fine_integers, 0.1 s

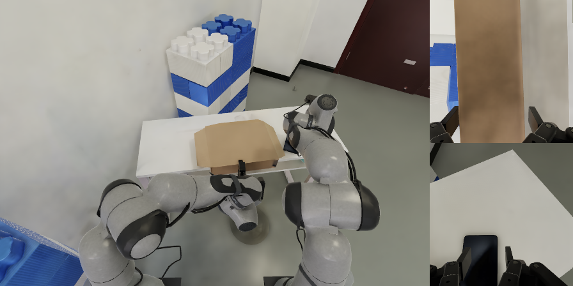R 727 -476 897, 49 -20 -85, -39 -92 0, 49. L 525 -113 794, 95 -2 -32, -32 0 -95, 88. Camera -54 8 1706, 63 1 -78, -1 -100 -1
72677,-47646,89665,28623,-5755,8250,4864,52466,-11278,79393,-14373,14630,-10568,8776

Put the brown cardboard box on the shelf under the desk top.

72676,-47647,89662,28638,-5730,8243,4908,52933,-11764,78495,-14363,14610,-10363,8833
